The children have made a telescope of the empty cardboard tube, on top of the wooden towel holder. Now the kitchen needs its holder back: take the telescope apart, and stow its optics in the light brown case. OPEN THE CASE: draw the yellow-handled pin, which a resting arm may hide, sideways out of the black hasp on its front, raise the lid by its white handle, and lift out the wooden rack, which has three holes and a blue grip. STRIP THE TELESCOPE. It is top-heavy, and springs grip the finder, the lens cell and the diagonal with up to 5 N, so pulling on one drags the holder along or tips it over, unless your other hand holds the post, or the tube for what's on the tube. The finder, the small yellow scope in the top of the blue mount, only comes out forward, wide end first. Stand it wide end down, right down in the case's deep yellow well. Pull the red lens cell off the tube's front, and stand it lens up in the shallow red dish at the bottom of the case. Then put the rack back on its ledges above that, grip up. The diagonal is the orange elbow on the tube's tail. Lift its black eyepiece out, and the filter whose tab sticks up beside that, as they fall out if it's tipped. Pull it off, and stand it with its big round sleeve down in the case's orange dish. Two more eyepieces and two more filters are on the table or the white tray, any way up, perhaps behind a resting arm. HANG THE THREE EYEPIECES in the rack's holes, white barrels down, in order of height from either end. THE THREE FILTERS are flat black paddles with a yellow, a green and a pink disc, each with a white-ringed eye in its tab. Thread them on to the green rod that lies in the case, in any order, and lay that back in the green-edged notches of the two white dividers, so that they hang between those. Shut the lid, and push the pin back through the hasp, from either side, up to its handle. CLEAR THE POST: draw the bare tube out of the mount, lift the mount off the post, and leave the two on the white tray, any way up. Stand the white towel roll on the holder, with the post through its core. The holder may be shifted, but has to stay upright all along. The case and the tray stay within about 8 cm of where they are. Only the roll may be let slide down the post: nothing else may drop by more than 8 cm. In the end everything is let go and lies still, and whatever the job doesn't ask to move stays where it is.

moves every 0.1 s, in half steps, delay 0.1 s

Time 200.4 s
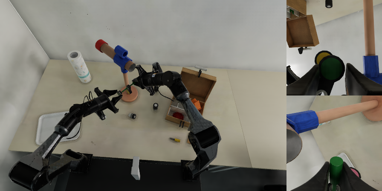C561 R493677372432564535545575451014 L473682357567540563431500573035

L504510506
L504508506
L504506506
L504504504
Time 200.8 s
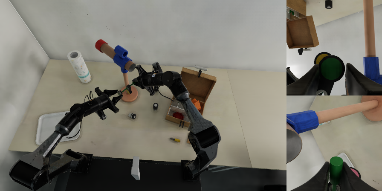C561 R493677372432564535545575451014 L474683357566540563431499573035

L502506504
L502506504
L504504506
L504502506
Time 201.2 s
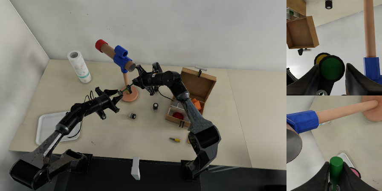C561 R493677372432564535545575451014 L474683358566541563432499573035

L506502506
L506502508
L509502509
L509500509
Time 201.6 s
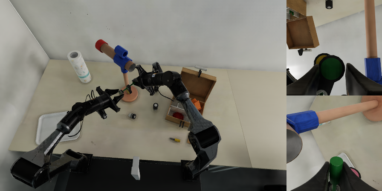C561 R493677372432564535545575451014 L475683359567541562432499573035

L506500508
L502500504
hold
hold
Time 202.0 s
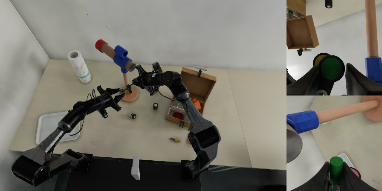C561 R493677372432564535545575451014 L476683360566541563432499573035

hold
L511502509
L519502519
L521500523
L521500523
L513500515
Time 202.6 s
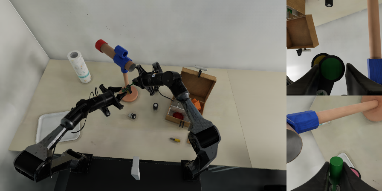C561 R493677372432564535545575451014 L479684362567541562432500573035

L506500508
L500500502500500500515
L498500502500500500515
L498500502500500500513
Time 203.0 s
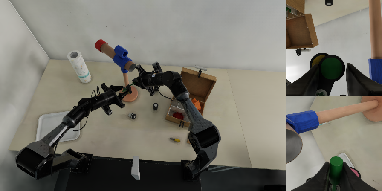C561 R493677372432564535545575451014 L480683364566541562432500573042

L500500502
L500502500
hold
hold
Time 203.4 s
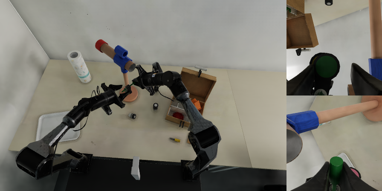C561 R493677372432564535545575451014 L480683364567541562432500573049

L479490481
L460480462
L445478459506504508500
L442484464513512519500
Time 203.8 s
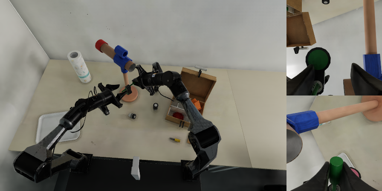C561 R493677372432564535545575451014 L476681362565540564430498572049

L451494483522516527524
L460500496528520530524
L471496510532522532512
L479488519534522530500
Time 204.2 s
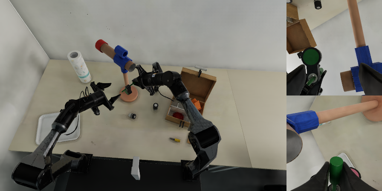C561 R493677372432564535545575451014 L467679361564541565437480575073

L488478535536522528500
L495474544536522526500
L497472552536522526500
L497472554536520526500
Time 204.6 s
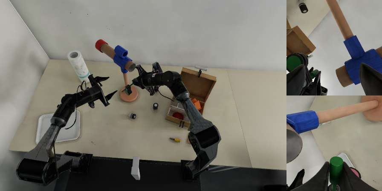C561 R493677372432564535545575451014 L465676368565539566450456575073

L495474554538520526500
L493476555538520526500
L491476555538518526500
L489476555540518526500
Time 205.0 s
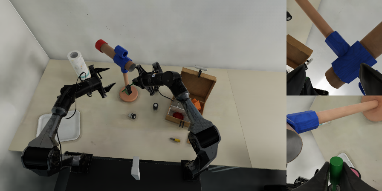C561 R493677372432564535545575451014 L463672378566535567466435568073

L487476553540518526500
L487478553540516526500
L485478553540516526500
L483478551540516526500
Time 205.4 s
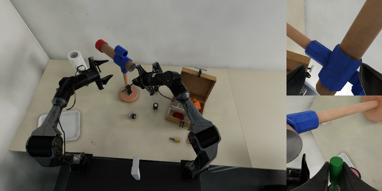C561 R493677372432564535545575451014 L460669388566530569482418554073

L481480551540514526500
L483482545538514524500
L490486531527510516500
L491488525523510515500
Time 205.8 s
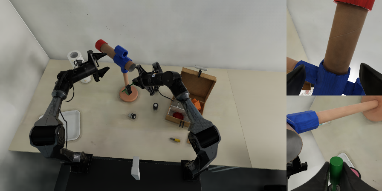C561 R493677372432564535545575451014 L456667398567526570497407537073

L491488521521508513500
L491490519521508513500
L493492514517506509500
L497492510514506507500
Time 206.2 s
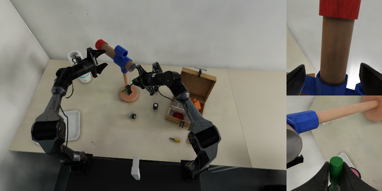C561 R493677372432564535545575451014 L454666402567523571505404526073

L498490508512506507500
L497490508512506507500
L497490508512506507500
L497492508512506505500
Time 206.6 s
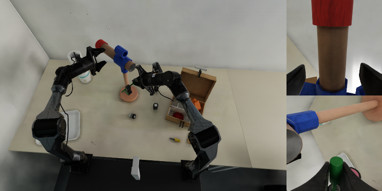C561 R493677372432564535545575451014 L453665405567522571510403520073

L500494504508504503500
L502494498504504502500
L504494496
L504494494
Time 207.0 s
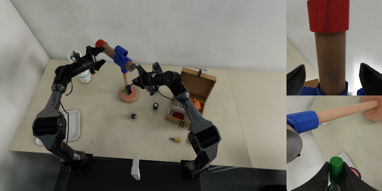C561 R493677372432564535545575451014 L452665406567520572512402517073

L504496494
L504496494
L504496496
L504496496
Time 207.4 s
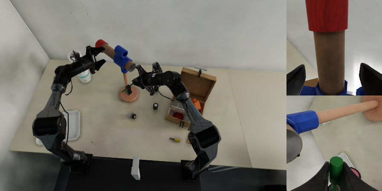C561 R493677372432564535545575451014 L452665406567520571512402516073

hold
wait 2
R507522484498492496490
R514546463496482492490
R514548463496482494490
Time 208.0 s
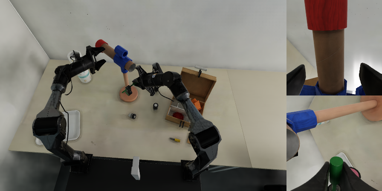C561 R494679371432565533547574452014 L452665406568520571512402516073

R515552459494482494490
R519554457494480492490
R521560451494478492490
R516544463496482494490
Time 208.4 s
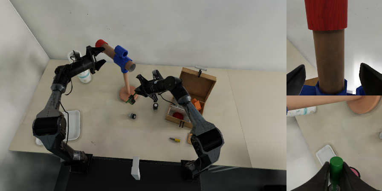C561 R497688363432570523556570455014 L452665406568520571512402516073

R516544461496482494490
R519550457496480492490
R523560448493476490490
R518546463496482492490
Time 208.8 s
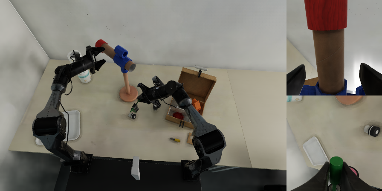C561 R500697356433573513564566461014 L452665406568520571512402516073

R520546461496482492490
R521550457495480490490
R527560448493474488490
R520546463495480490490
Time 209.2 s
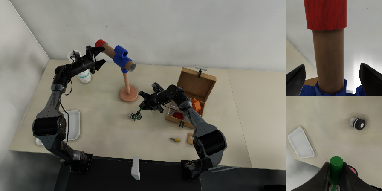C561 R503705349436577504572561467014 L452665406568520571512402516073

R524546460495478488490
R527554456497476486490
R531560450495474484490
R535564446495470482490
